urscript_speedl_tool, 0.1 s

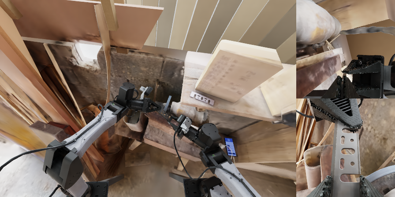R 123 569 203, -72 24 65, 62 -19 76, 29. L 61 543 257, 97 25 -4, 22 -91 -35, 5. Camera 785, 1 87 50, 100 -1 0

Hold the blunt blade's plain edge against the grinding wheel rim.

speedl(in_tool([0.000, 0.000, 0.000, 0.00, 0.00, 0.00]), a=5) # right
rq_move(255) # right
speedl(in_tool([0.000, 0.000, 0.000, 0.00, 0.00, 0.00]), a=5) # left
rq_move(255) # left
